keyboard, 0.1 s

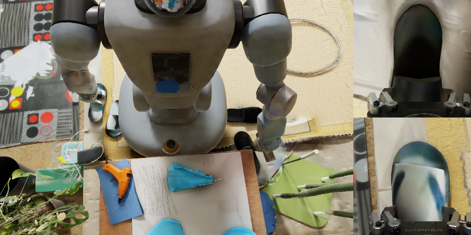R -474 1416 566, -15 97 19, 99 15 -1, 73. L 417 1421 261, -6 100 4, -94 -5 -33, 73. Camera 1441, 1 95 31, 100 -1 0

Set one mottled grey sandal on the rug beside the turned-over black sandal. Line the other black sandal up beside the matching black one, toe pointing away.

R> d1 s3 x41 L> a1 r9 s1 x40
